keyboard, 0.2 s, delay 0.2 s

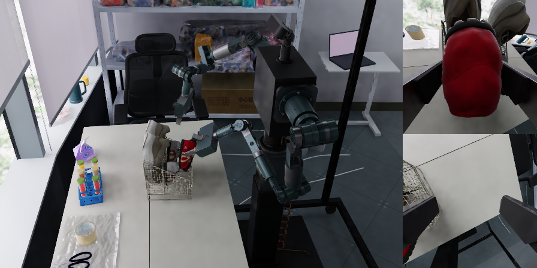R -105 1149 1837, -15 97 21, 32 -15 94, 80. L -58 1113 1513, -78 59 22, 13 -19 97, 67. Camera 1386, 0 56 83, 100 0 0

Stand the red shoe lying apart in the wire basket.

L> f24 k1 j1 x40
